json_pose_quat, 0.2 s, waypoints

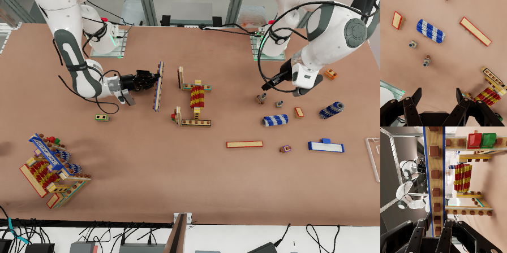R 344 -133 199, -22 97 0, 0 0 -100, 31. L 403 372 250, -17 -18 -97, 60 -80 4, 80. Camera 839 24 935, -32 0 -95, -1 100 0
{"right": {"position": [0.344, -0.133, 0.199], "rotation": [0.701, -0.704, -0.078, 0.080], "gripper": 0.031}, "left": {"position": [0.403, 0.372, 0.250], "rotation": [0.057, 0.942, 0.311, -0.109], "gripper": 0.080}}

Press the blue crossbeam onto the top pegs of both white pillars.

{"right": {"position": [0.350, -0.111, 0.184], "rotation": [0.704, -0.702, -0.074, 0.074], "gripper": 0.000}, "left": {"position": [0.409, 0.335, 0.247], "rotation": [0.061, 0.947, 0.302, -0.094]}}
